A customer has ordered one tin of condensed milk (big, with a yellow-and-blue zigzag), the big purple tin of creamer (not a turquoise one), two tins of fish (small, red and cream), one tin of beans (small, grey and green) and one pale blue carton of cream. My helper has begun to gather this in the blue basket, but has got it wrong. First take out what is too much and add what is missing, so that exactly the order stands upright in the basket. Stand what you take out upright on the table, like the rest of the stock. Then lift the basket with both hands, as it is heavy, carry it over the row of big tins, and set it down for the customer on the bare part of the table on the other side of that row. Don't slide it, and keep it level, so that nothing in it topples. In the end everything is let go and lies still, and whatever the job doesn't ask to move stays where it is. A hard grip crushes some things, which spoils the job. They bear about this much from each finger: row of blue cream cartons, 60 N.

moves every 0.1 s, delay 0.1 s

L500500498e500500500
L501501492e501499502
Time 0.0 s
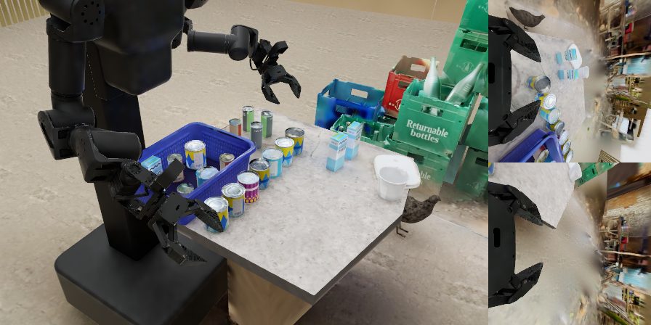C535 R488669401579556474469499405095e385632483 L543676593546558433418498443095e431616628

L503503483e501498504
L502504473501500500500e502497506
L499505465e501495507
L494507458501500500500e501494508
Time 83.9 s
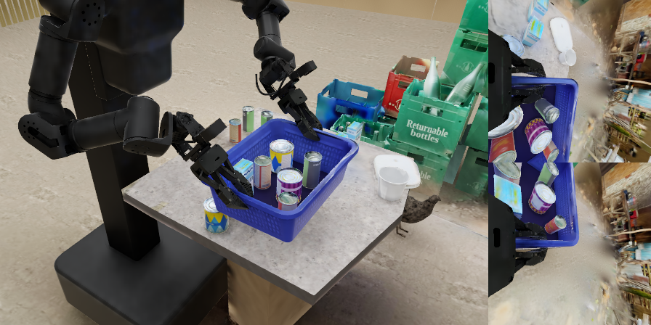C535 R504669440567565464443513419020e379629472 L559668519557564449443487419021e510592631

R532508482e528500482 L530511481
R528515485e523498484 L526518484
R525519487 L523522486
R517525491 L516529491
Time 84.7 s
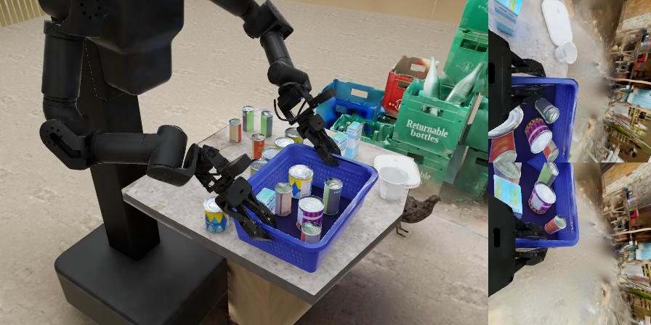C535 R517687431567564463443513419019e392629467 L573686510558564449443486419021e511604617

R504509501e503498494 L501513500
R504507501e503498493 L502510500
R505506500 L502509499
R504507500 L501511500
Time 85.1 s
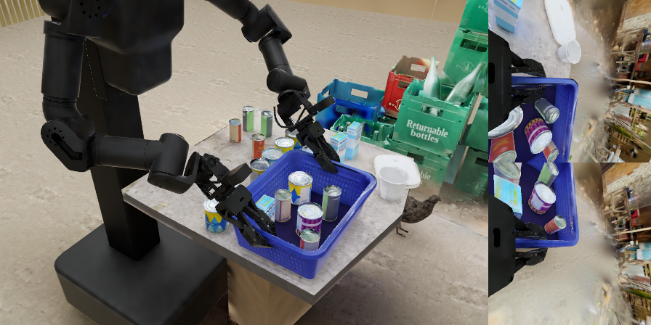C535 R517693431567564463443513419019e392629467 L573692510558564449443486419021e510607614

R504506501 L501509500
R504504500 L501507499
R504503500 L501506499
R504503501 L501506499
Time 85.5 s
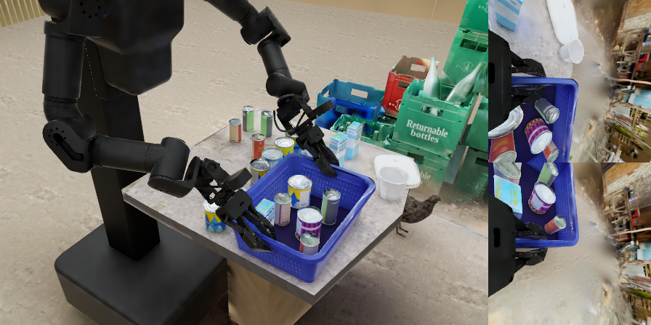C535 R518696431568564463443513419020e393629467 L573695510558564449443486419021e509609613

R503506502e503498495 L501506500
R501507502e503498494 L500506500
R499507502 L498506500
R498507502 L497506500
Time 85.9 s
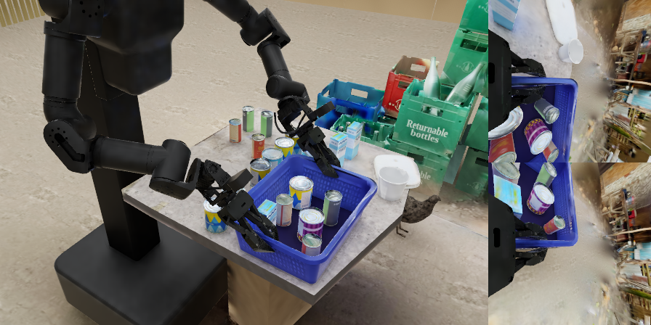C535 R519696431569562463443514419020e393629466 L574696510559563449443486419021e509610612

R498507503 L496506501
R498507503 L496506501
R497507503 L496506501
R497506503 L496506501
R498506503 L496506501
R498505503 L496506501
R498505502 L496505501
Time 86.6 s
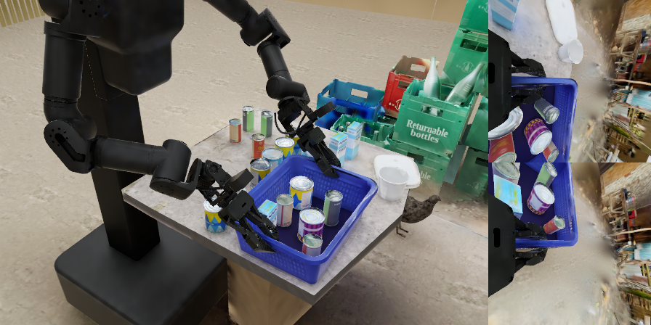C535 R519696431569563463443514419020e394629465 L575696510559562449444486419021e509610612

R498505503 L496505501
R498505503501499501524 L496506501501500501534
R497505503501499501524 L496506501501500501534
R497504502500500501521 L496505501501500501530
R499499495499501501509 L497504502501500501514
R500498496 L498503502
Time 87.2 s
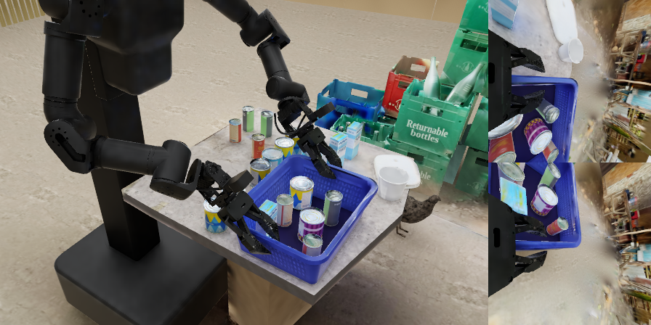C535 R519698433568564465444514418041e394629465 L574696509559563449444486419051e509610612

R501498496 L498502502
R500499497 L499501501
hold
hold
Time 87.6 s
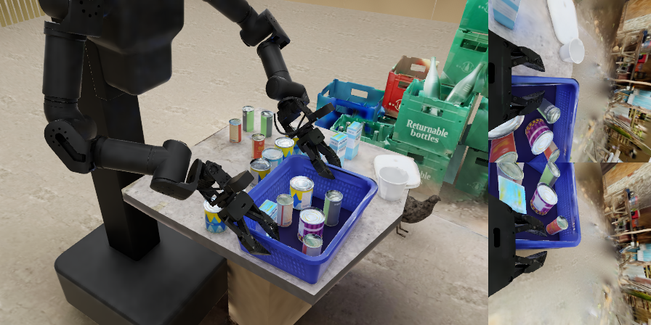C535 R519697432568564464444514418042e394629465 L574697510558563449444486418053e509610612

R499488499 L500489501
R498478499 L500478501
R497467499 L501467503
R493466499 L501461504
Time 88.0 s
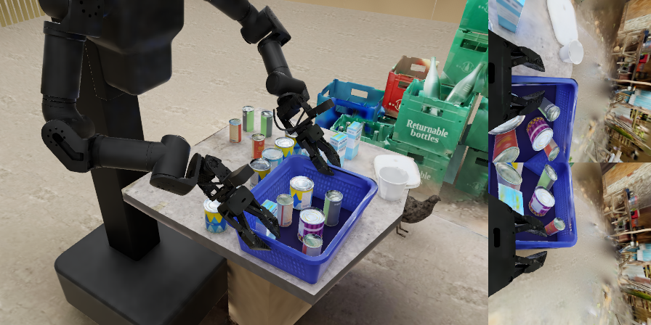C535 R518691432568564464444513418042e392628464 L573692511558564450444486418053e510607615

R489464497 L500460509
R485464496 L498460512
R489479497 L500476508
R496494499 L500491501
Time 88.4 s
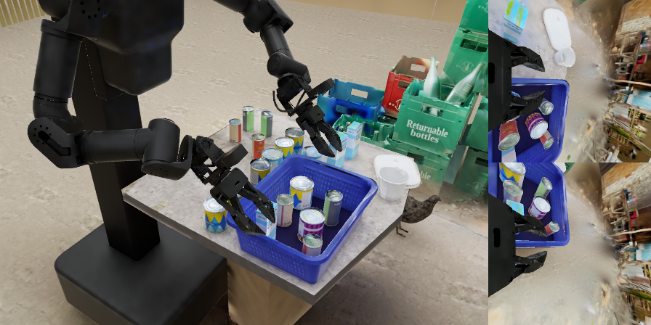C535 R515678431568564464444514418042e388626461 L573678515558564449444486418053e511600622

R498503502
R499502502
R499502502
R499502501
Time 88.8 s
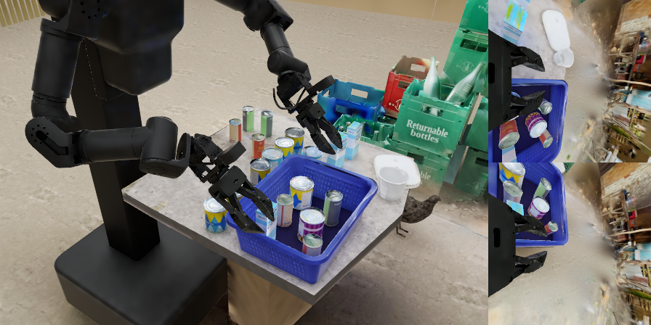C535 R514677430568564464444514418042e387626461 L573677515558563449444486418053e511599623

hold
hold
hold
hold
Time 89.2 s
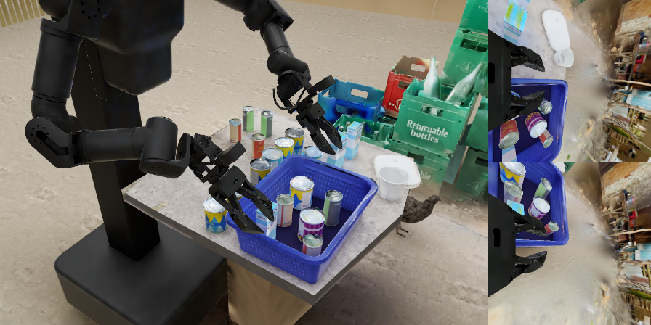C535 R514677431568564464444513418042e387626461 L573677515558563449444486418053e511599623

hold
hold
hold
hold
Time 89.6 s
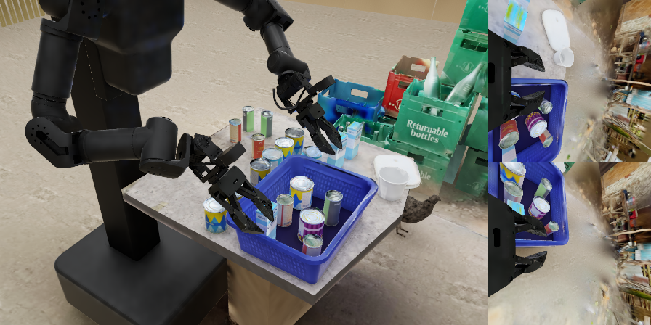C535 R514677431568564464444513418042e387626461 L572677515558563449444486418053e511599623

done
